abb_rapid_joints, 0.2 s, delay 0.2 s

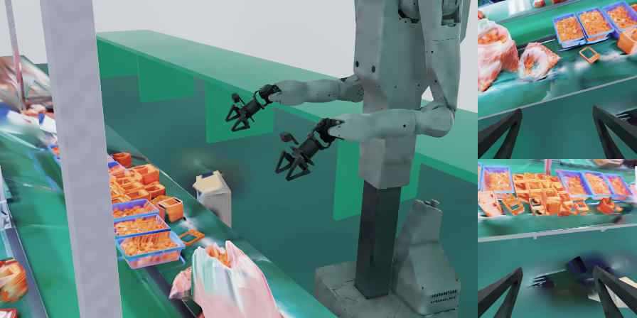R joints 7 -9 -1 97 1 -40 -1, 589 -312 276, 78 -13 -61, -1 -98 19, 89. L joints -6 7 0 -97 0 41 1, 590 283 267, 77 7 -64, -1 -99 -12, 89. Torso joints -30. Base. Camera 1225 1738 897, -29 -89 -34, -95 31 0
T_ROB_R: MoveAbsJ [6.7,-9.4,-1.0,97.5,0.9,-39.6,-1.1], vmax, fine, tool0;
T_ROB_R: g_MoveTo 89.1;
T_ROB_L: MoveAbsJ [-6.2,7.5,0.4,-97.1,-0.3,40.8,0.5], vmax, fine, tool0;
T_ROB_L: g_MoveTo 88.9;
Set_torso [-30.0];
Set_base [0.0,0.0,0.0];

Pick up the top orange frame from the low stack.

Set_base [19.7,-4.4,0.0];
